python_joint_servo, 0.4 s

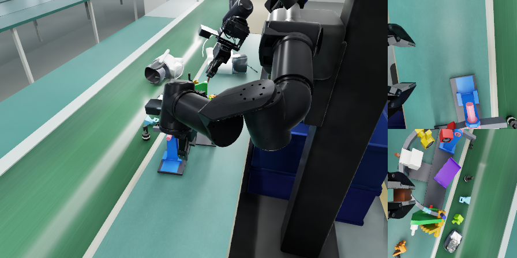R joints 56 -130 -37 -156 -136 -6 -65, 282 -127 286, 44 7 -89, 30 -95 7, 20. L joints 0 80 -17 -124 144 56 66, 259 301 202, 3 -8 -100, -8 -99 8, 64. Camera 52 989 788, 21 -79 -57, -97 -26 0
right.servo_j([0.983, -2.274, -0.647, -2.715, -2.376, -0.101, -1.135])
right.gripper.move(0.020)
left.servo_j([-0.001, 1.396, -0.303, -2.164, 2.507, 0.973, 1.147])
left.gripper.move(0.064)

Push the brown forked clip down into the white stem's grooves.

right.servo_j([1.401, -2.643, -0.868, -2.622, -2.533, -0.545, -1.272])
right.gripper.move(0.009)
